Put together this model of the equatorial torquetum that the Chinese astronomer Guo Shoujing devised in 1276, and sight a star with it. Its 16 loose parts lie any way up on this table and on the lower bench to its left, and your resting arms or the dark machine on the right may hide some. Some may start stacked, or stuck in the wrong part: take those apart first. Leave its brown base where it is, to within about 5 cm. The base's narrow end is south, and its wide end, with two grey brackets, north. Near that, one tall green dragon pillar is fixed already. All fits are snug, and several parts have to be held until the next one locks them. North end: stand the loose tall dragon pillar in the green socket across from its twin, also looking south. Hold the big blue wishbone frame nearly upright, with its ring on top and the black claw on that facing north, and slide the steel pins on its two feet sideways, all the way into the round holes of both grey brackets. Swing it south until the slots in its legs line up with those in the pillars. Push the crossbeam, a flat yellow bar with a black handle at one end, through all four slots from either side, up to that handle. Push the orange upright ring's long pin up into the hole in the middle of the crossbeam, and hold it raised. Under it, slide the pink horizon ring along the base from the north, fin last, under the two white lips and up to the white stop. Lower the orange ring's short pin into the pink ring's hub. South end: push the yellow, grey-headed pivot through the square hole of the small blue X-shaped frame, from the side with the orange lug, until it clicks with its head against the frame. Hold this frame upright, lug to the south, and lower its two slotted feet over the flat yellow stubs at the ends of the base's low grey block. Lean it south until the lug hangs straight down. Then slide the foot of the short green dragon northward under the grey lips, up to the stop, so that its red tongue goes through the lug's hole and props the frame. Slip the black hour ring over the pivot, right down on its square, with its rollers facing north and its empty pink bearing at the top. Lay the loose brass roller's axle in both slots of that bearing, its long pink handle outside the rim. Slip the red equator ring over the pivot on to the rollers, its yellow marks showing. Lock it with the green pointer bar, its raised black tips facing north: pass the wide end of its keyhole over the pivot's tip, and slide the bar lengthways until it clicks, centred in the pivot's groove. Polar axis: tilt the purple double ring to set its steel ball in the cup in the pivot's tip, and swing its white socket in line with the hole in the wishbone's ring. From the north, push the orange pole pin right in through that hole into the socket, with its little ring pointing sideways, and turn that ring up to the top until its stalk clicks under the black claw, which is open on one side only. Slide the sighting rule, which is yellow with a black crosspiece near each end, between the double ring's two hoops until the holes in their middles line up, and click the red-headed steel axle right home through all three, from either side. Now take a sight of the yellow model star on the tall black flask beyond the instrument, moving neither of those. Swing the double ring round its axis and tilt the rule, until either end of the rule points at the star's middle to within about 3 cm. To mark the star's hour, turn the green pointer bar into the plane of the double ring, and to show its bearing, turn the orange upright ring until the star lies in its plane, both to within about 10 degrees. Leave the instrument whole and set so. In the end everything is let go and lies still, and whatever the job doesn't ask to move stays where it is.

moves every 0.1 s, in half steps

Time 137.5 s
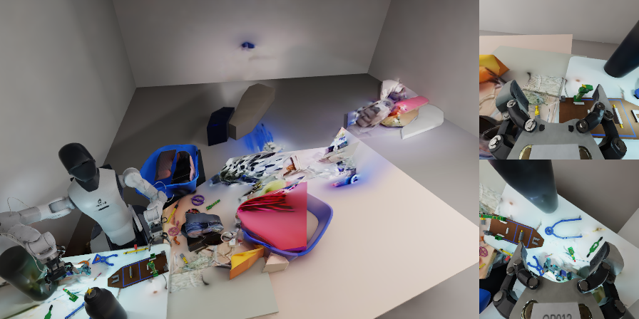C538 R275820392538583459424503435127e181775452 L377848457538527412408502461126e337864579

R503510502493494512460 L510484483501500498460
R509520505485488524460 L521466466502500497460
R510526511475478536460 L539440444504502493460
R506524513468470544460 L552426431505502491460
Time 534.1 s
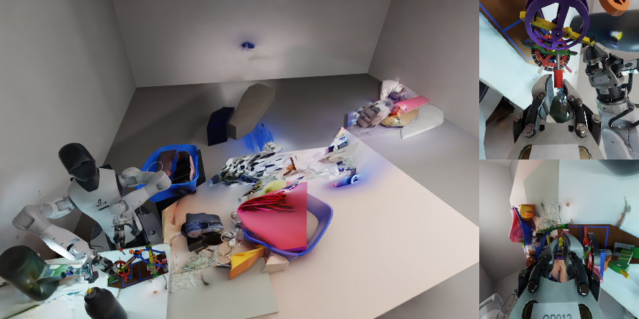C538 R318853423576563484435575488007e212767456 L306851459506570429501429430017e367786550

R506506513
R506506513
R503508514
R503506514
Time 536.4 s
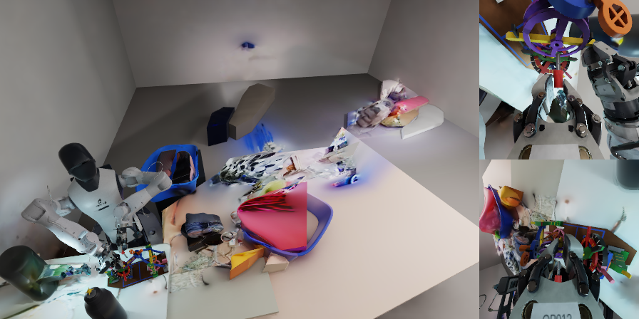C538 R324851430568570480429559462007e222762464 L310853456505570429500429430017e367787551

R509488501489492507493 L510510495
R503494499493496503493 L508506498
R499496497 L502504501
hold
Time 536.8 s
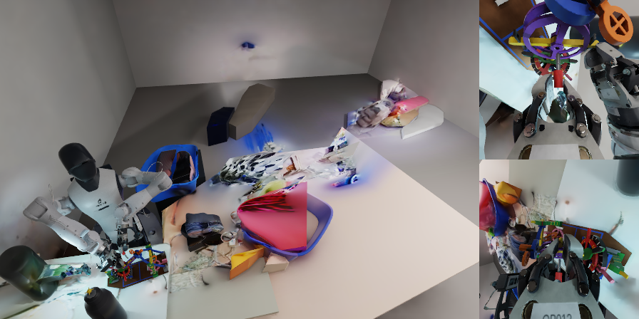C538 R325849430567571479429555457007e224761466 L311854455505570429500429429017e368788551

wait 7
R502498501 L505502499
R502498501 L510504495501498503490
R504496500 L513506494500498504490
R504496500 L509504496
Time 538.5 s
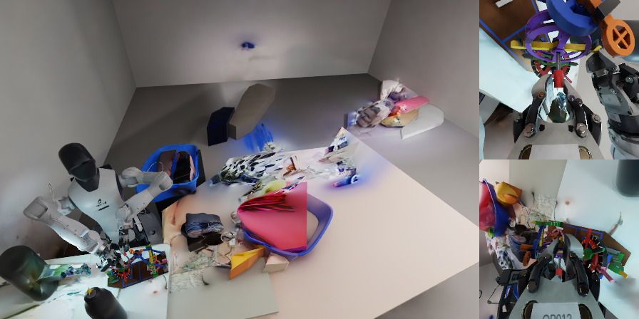C538 R325849430567571479428555457007e224760467 L313855454504570429502429430017e368789552

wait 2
L500500500498500499490
L499500502497502498490
L501504503
L502504501
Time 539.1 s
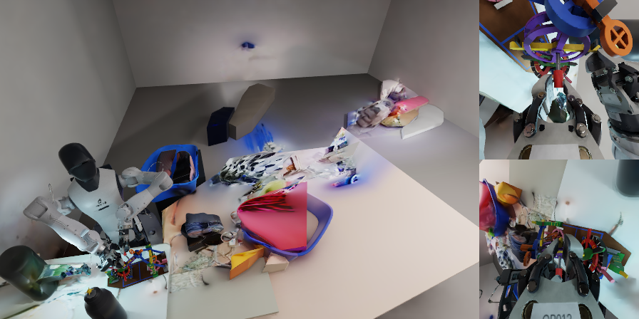C538 R325849430567571479428555457007e224760467 L313855454504569428501428431017e368789553

L504504498
L505504496
L504506498
L504504498
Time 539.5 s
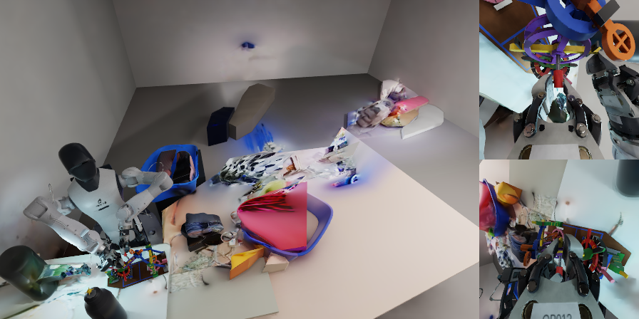C538 R325849430567571479428555457007e224760467 L314856454504569428501428431017e369789553

L504502498
hold
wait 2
R499500497 L498500499
L499498497499500502490
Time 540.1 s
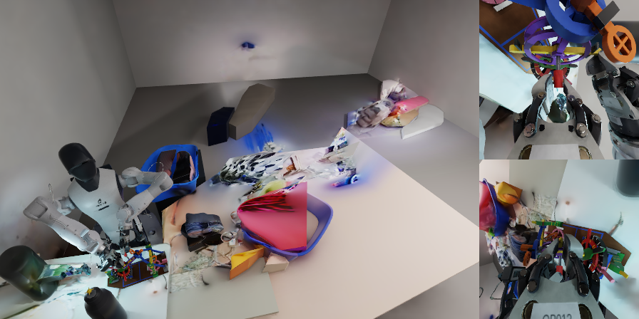C538 R325849430567571479429555457007e224760467 L314856453504569428501428431017e369789553

L502500497
L505502496
L506504494
L506504494
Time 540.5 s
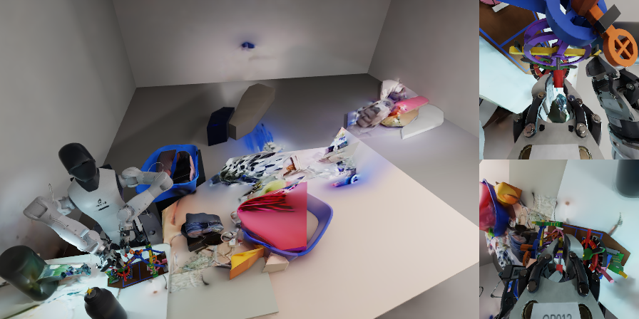C538 R325849430567571479428555457007e224760467 L315857453503569428502428431017e369790553

L505504496
L505504496
L504504498
hold
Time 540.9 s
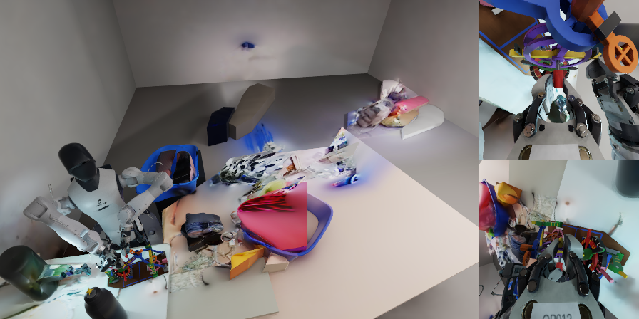C538 R325849430567571479428555457007e224760467 L316857452503569428502428431017e369790553

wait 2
L501500498
R498500499 L501500498501500498490
L502502497
L504502498
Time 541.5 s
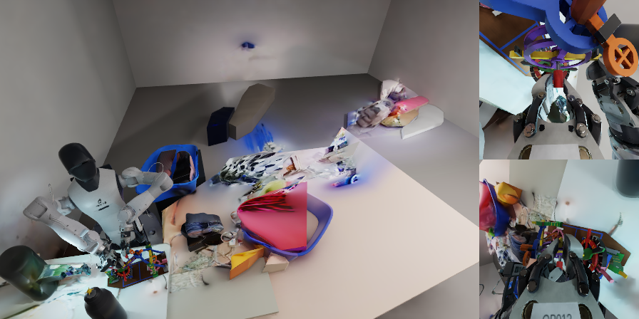C538 R325849430567571479429555457007e224760466 L316858452504569428501428431017e369790553

L505502496
L505502496
L505504496
L505504496
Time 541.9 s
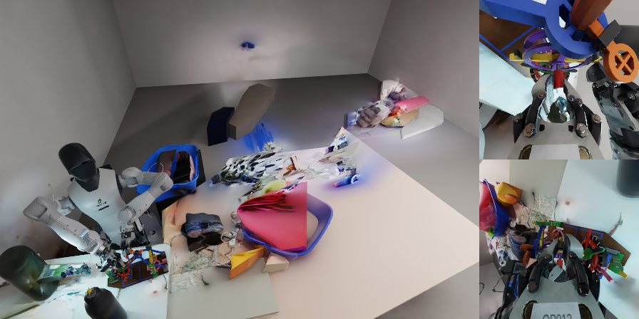C538 R325849430567571479429555457007e224760466 L317858451504569428501428431017e369790553

L505504496
L505502496
L504502498
hold
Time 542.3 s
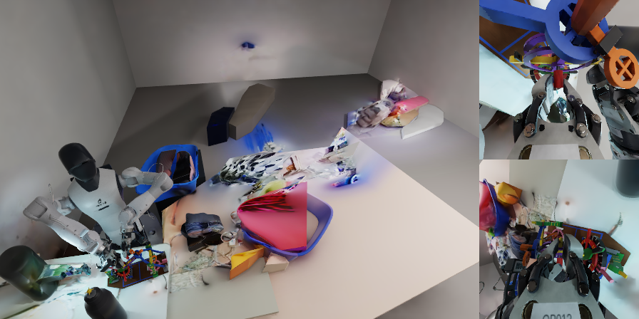C538 R325849430567571479429555457007e224760466 L318859451503569428501428431017e369790552

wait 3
L501500498499502497490
L504500498
L505502496
L505502496
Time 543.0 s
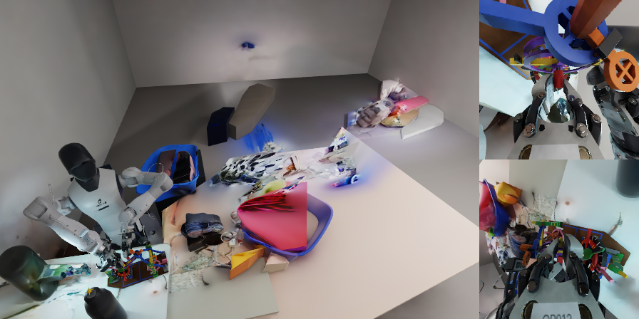C538 R325849430567571479429555457007e224760466 L318859450504569428500428431017e369791552

L505502496
L505502496
L506502494
L506502494
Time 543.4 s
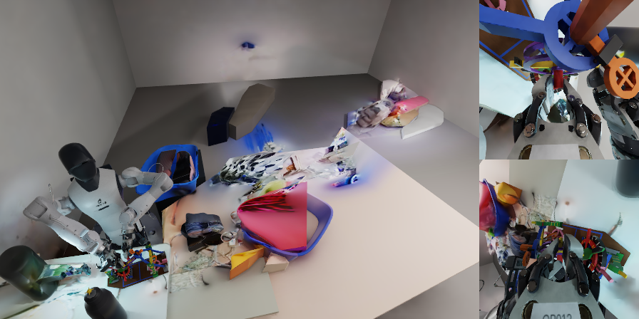C538 R325849430567571479428555457007e224760466 L319860450503569428500428431017e369791552

L508502495
L507502497
L507502497
L507502497
L507502497
L507502497
L507502497
L507502497
L507502497
L507502497
L507502497
L507502497
L507500497
L507502497
L504500498
L500498500
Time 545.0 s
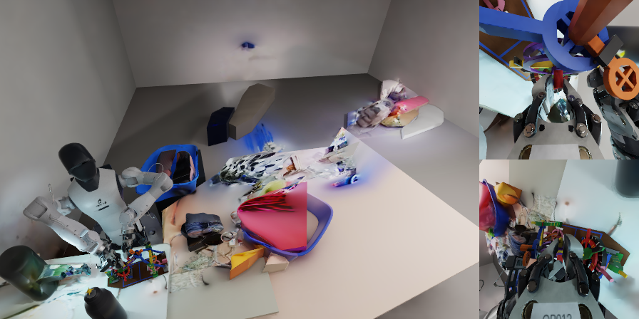C538 R325849429567571479428555457007e224760466 L319860449503569428499428431017e369791552

hold
hold
L501498498500498500514
L501498498500498500512
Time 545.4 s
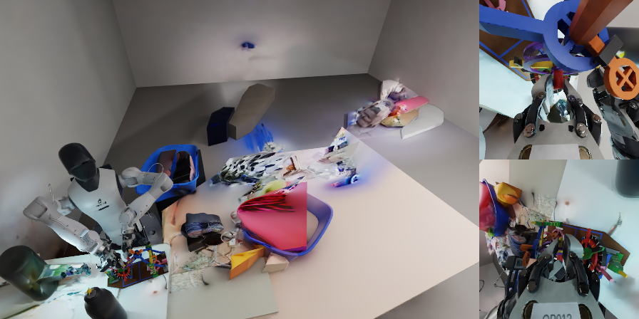C538 R325849430567571479428555457007e224760466 L319860449504569428500428431023e369791552

L501498498500500500510
L496498500
L496498500
L496498500
L496500500
L496500500
hold
L496486514
L496474526
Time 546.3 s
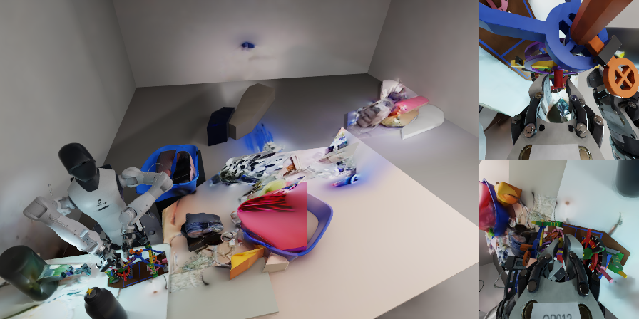C538 R325849430567571479428555457007e224760466 L319859451504570428500428430028e369790553

L496462533
L497458536
L496464530
L498472522
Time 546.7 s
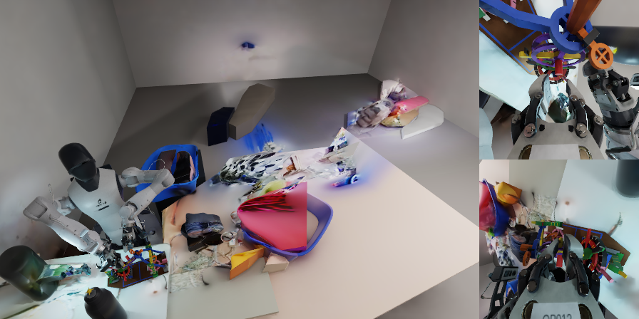C538 R325849430567571479428555457007e224760466 L319853457504570428500428430028e370788559

L499486513
L500492504
hold
hold
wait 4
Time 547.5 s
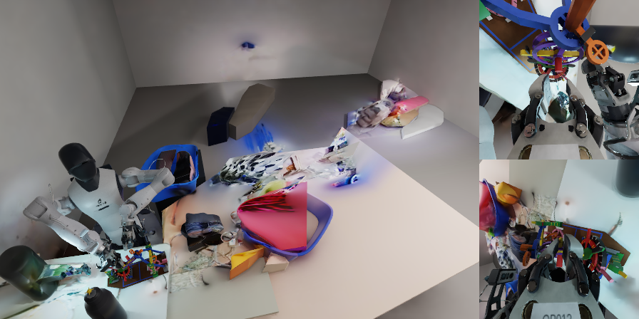C538 R325849430567571479428555457007e224760466 L318851458504569428500428431028e370787561

hold
R501500498500500500517
R501500498500500500517
R500500500500500500514
hold
